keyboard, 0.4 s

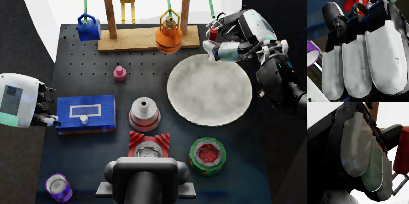R 115 717 554, -93 25 27, -28 0 -96, 11, tips 23 87 74, 26 53 79, 22 75 6, 41 72 -3, 58 70 -12. L -256 747 387, 4 100 -5, 99 -5 -15, 74, tips 24 -120 80, 27 -23 89, 13 -78 8, 31 -76 -3, 47 -74 -13. Camera 859, -1 87 48, 100 1 0

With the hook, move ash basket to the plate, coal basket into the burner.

R> a14 r3 s32 k1 q1 j2 x9 L> z6
